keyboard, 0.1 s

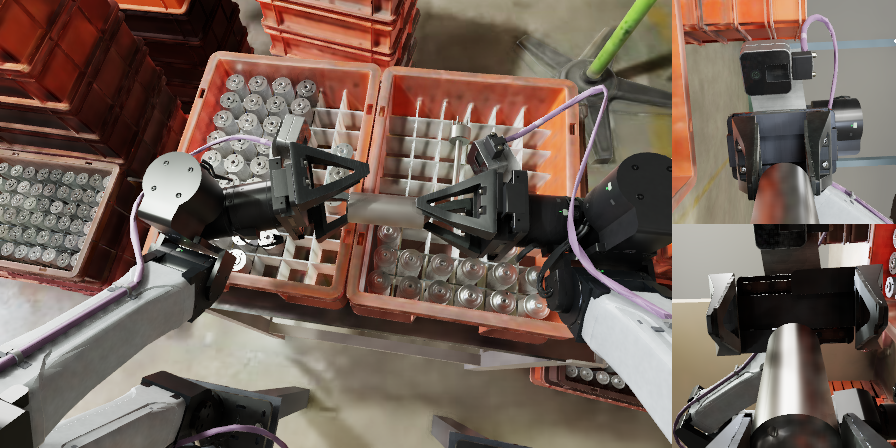R 59 415 167, -99 0 14, 0 100 -2, 34. L -14 416 198, 99 -2 14, -1 -100 -4, 87. Camera 666, -9 93 35, 100 10 0

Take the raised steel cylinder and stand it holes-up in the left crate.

R> x16
